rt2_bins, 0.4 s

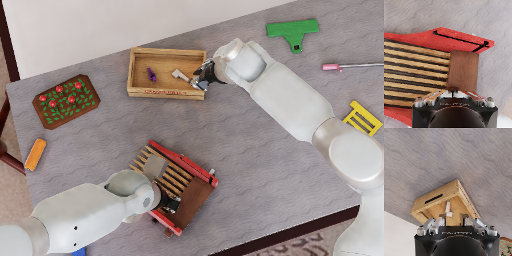R 739 -132 161, 37 34 -86, -68 73 -1, 29. L 423 -12 121, 3 -35 -94, -66 -71 24, 0. Camera 164 15 1458, 32 -8 -95, -25 -97 0

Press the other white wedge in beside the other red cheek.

0 137 129 122 129 129 116 179 128 128 128 128 128 128 255
